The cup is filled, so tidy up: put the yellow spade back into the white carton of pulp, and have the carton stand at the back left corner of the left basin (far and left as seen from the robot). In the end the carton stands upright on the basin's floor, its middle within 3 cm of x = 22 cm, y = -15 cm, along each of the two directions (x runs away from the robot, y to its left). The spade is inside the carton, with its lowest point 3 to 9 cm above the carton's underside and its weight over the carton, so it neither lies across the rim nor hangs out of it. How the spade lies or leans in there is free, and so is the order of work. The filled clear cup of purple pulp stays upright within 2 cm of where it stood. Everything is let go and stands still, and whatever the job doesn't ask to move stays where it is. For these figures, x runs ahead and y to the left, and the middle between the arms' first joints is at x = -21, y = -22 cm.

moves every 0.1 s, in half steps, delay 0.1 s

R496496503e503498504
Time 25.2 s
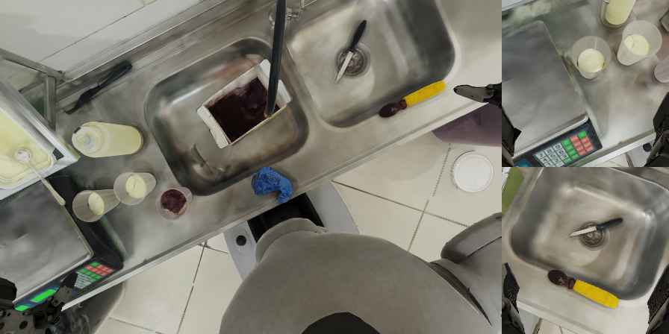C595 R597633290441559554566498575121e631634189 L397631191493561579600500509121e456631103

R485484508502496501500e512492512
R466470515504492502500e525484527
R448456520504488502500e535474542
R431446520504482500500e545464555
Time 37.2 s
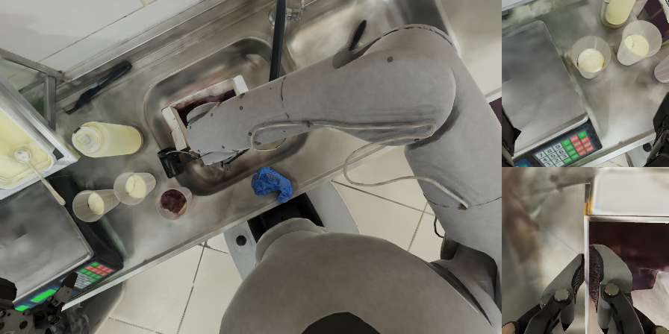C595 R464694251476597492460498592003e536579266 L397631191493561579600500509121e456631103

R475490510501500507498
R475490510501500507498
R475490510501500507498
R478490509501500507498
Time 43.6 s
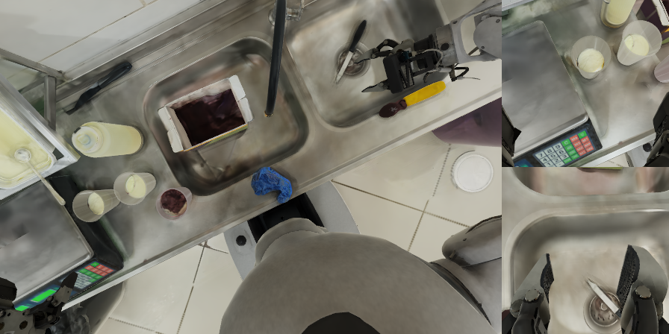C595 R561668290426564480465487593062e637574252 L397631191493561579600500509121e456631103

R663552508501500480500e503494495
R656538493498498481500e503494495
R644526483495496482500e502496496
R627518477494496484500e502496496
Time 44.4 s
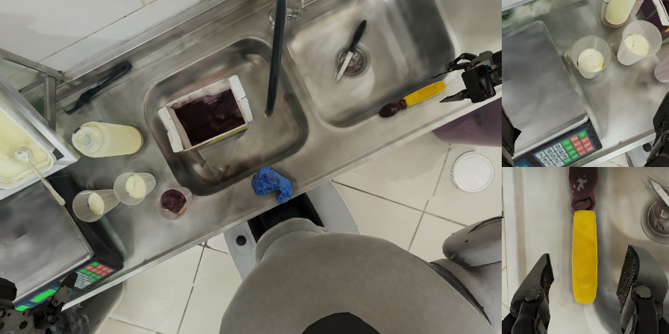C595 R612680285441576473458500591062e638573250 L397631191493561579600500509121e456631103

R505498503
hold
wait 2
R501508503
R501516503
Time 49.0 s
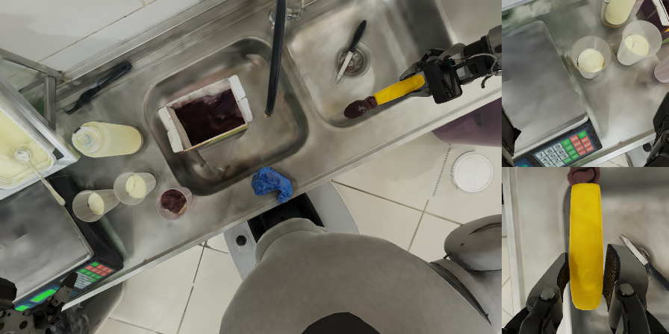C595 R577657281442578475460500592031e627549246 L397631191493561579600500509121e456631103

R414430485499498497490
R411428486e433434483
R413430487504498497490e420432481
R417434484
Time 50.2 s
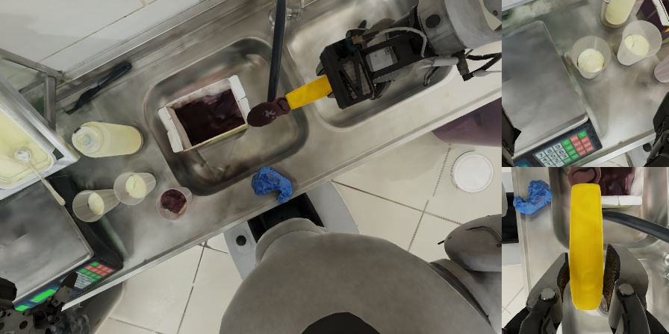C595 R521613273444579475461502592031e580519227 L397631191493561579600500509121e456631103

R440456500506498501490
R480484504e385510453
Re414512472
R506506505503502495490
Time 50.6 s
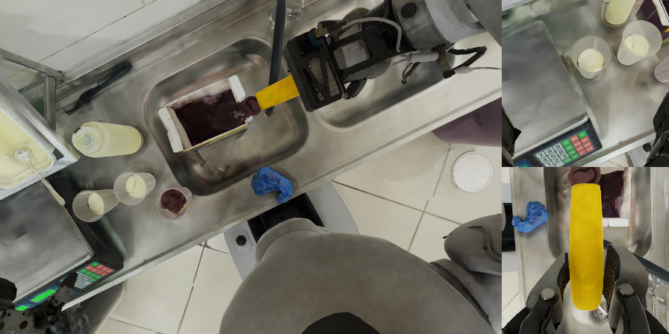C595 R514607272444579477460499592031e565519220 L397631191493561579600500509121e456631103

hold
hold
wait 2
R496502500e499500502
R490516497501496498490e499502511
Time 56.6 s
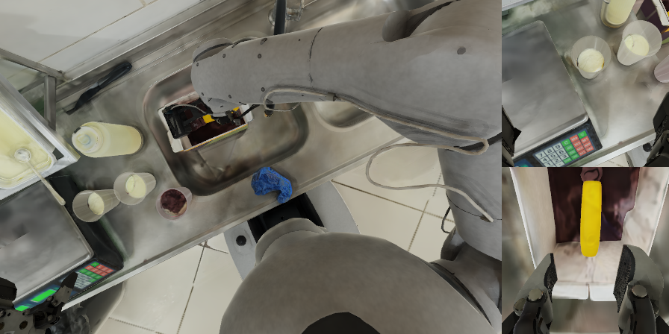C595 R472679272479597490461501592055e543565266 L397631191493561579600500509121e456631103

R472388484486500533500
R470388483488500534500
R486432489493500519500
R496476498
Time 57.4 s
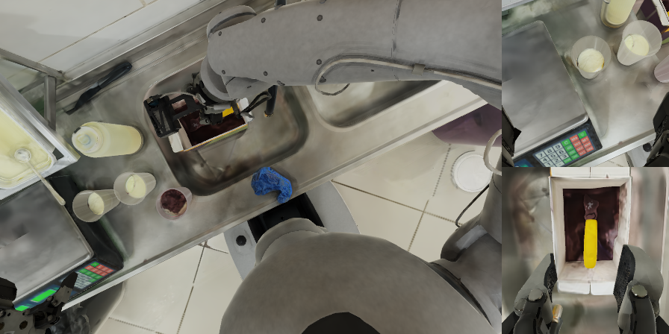C595 R466657269457589482461500592055e557555269 L397631191493561579600500509121e456631103

hold
hold
hold
hold
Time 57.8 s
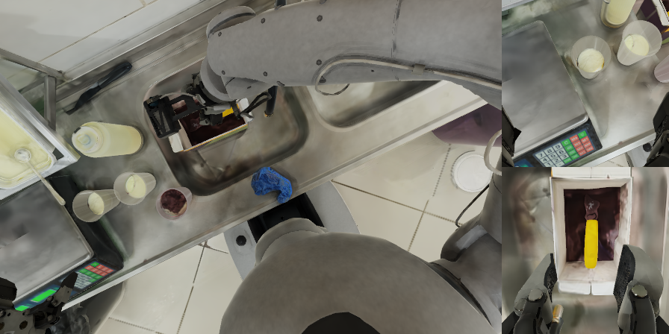C595 R466656268457589482461500592055e557555269 L397631191493561579600500509121e456631103

hold
hold
hold
hold
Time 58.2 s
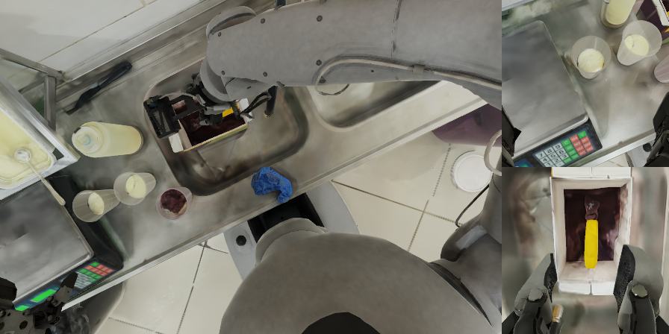C595 R466656268457589482461500592055e557554269 L397631191493561579600500509121e456631103

done
